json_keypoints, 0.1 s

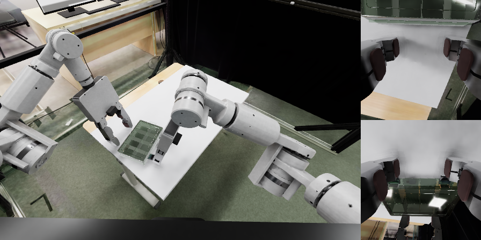R 450 76 23, 10 25 -96, -92 39 0, 101. L 535 278 26, -10 -23 -97, -93 37 1, 101. Base. Head 0 50. Camera 60 -1 717, 64 0 -77, 1 -100 1
{"right": {"points": [437.5, 46.0, 139.0, 505.6, 52.0, 23.3, 394.3, 99.6, 23.6]}, "left": {"points": [546.2, 305.4, 142.4, 478.3, 300.6, 26.4, 591.2, 255.8, 25.7]}, "base": [0.0, 0.0, 0.000], "head": [0.000, 0.872]}

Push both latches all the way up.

{"right": {"points": [442.5, 48.5, 141.2, 510.9, 53.7, 25.7, 399.9, 101.7, 25.4]}, "left": {"points": [546.2, 305.3, 142.4, 478.4, 300.6, 26.4, 591.2, 255.8, 25.7]}, "head": [0.000, 0.870]}
